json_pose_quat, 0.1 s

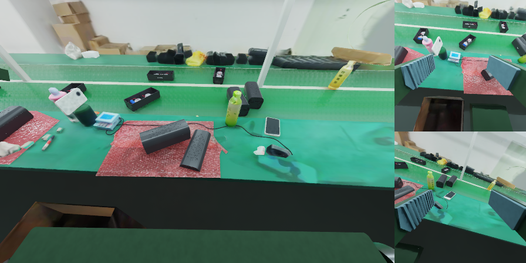R 263 -473 410, 94 1 -33, 11 -96 27, 86. L 421 474 410, 79 -1 -62, 1 -100 4, 86. Base. Head 0 46. Camera 139 -1 527, 70 1 -71, 2 -100 -1
{"right": {"position": [0.263, -0.473, 0.410], "rotation": [0.082, 0.807, 0.124, 0.571], "gripper": 0.086}, "left": {"position": [0.421, 0.474, 0.410], "rotation": [0.013, 0.900, 0.013, 0.436], "gripper": 0.086}, "base": [0.000, 0.000, 0.000], "head": [0.000, 0.797]}

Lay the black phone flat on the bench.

{"base": [0.008, 0.007, -0.002]}
